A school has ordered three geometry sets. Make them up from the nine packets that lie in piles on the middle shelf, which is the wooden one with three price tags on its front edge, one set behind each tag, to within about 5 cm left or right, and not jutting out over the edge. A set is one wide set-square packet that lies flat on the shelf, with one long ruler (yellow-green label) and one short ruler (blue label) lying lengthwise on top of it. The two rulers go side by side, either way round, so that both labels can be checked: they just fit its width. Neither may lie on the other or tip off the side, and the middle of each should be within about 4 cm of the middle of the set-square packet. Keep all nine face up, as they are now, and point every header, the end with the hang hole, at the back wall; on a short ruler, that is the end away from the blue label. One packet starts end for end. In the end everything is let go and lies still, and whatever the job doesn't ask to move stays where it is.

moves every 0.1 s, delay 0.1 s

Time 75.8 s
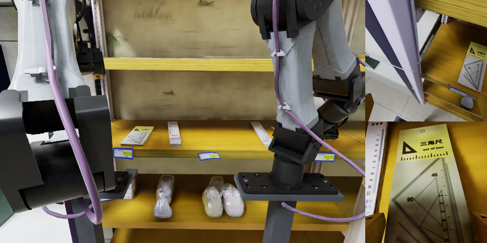C518 R592564405498568573599511492074 L434516377474558577594498533093

R531476523513493493500 L514504500500519501500
R526479526513493494500 L513505499499519501500
R520482530512494494500 L513507498499519500500
R518483532512495495500 L514507498499520500500
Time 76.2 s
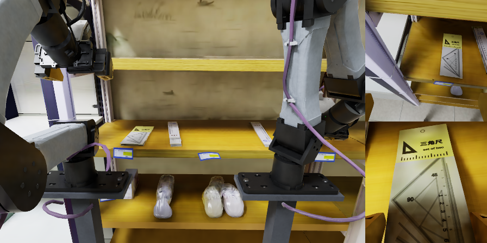C518 R600565407498568573599510493074 L441516378497559581600498505093

R515484531511495495500 L513509497498519500500
R515486529511497496500 L512509497498518500500
R512488523510498497500 L512511496498518500500
R509490518509498497500 L512513495497518500500
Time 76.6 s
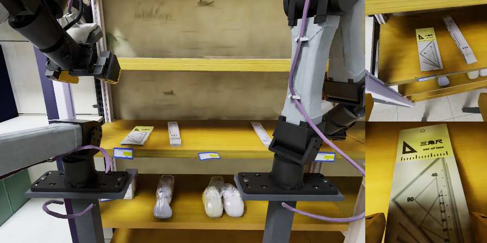C518 R602568412497567574599510495073 L448519378522561576597496476093

R505493514508498498500 L511516493496517501500
R502496512507498499500 L511519491495517502500
R500495510506498500500 L515525496495516503500
R498495508506498500500 L521529502494517504500
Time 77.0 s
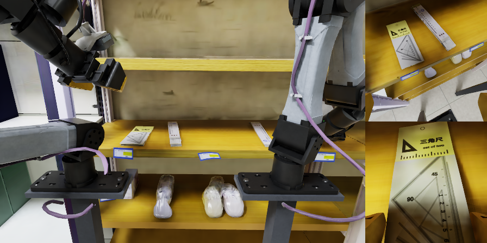C518 R604569414498566575599509495073 L454523376539565565588495452093

R497493507505497500500 L524531511496514504500
R497493506505497500500 L529526519499512503500
R497493506505497501500 L530523526501509502500
R497493506505497501500 L524512523503505500500
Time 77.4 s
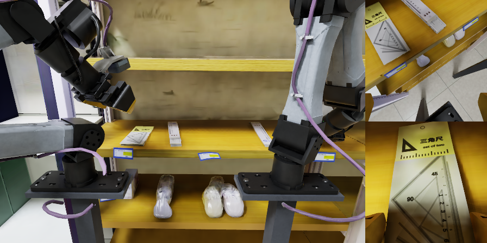C518 R604569415498565576599509495073 L460536377543575551580496440093

R497493506505497501500 L523513521505505498500
R497492506505497501500 L524517519506506498500
R497492506505497501500 L526528520504506500500
R497492506505497501500 L521519517504504500500
